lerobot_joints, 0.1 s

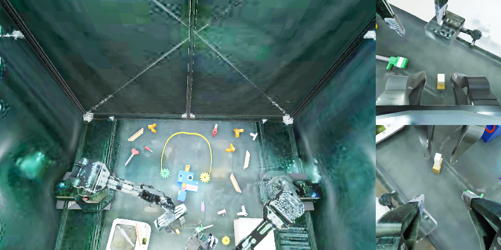R joints 43 28 -4 -44 67 102, -240 -22 102, 41 49 -77, 77 -64 1, 47. L joints -12 14 24 -51 34 -94, -186 42 71, -53 -32 -79, -51 86 -1, 35. Camera -226 20 1231, 44 -2 -90, 1 -100 2
{"right_j1.pos": 42.5, "right_j2.pos": 27.6, "right_j3.pos": -4.5, "right_j4.pos": -44.4, "right_j5.pos": 67.4, "right_j6.pos": 101.6, "right_grip.pos": 91, "left_j1.pos": -11.5, "left_j2.pos": 14.1, "left_j3.pos": 24.5, "left_j4.pos": -51.3, "left_j5.pos": 34.2, "left_j6.pos": -93.9, "left_grip.pos": 67}

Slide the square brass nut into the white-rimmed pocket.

{"right_j1.pos": 42.5, "right_j2.pos": 27.6, "right_j3.pos": -4.5, "right_j4.pos": -44.4, "right_j5.pos": 67.4, "right_j6.pos": 101.6, "right_grip.pos": 93, "left_j1.pos": -11.6, "left_j2.pos": 15.7, "left_j3.pos": 25.5, "left_j4.pos": -52.5, "left_j5.pos": 33.4, "left_j6.pos": -92.3, "left_grip.pos": 67}
